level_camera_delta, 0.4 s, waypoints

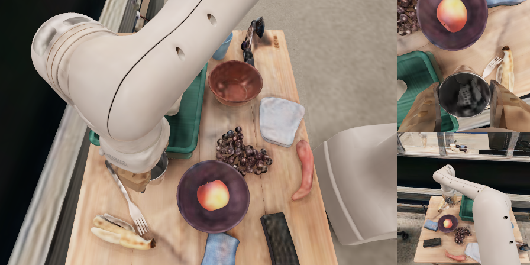R -91 456 166, 0 100 0, -41 0 -91, 70. Camera 623, 0 89 46, 100 0 0

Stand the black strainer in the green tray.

R496485511500500500490
